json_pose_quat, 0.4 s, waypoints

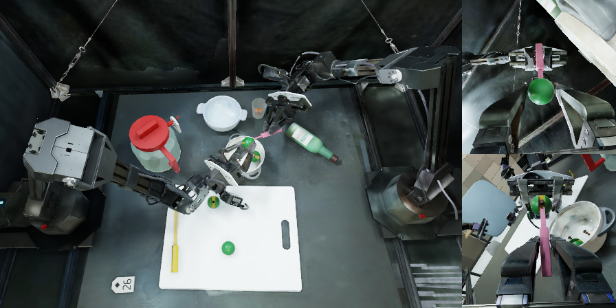R 183 -96 123, -77 62 -17, 55 50 -67, 13. L 137 -36 131, 67 -75 3, 56 47 -68, 35. Camera -223 11 811, 44 0 -90, -3 -100 -1
{"right": {"position": [0.183, -0.096, 0.123], "rotation": [0.645, -0.500, -0.577, 0.022], "gripper": 0.013}, "left": {"position": [0.137, -0.036, 0.131], "rotation": [0.504, 0.034, 0.695, -0.512], "gripper": 0.035}}

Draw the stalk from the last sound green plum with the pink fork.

{"right": {"position": [0.181, -0.086, 0.130], "rotation": [0.645, -0.495, -0.582, 0.018], "gripper": 0.000}, "left": {"rotation": [0.503, 0.035, 0.695, -0.512], "gripper": 0.031}}
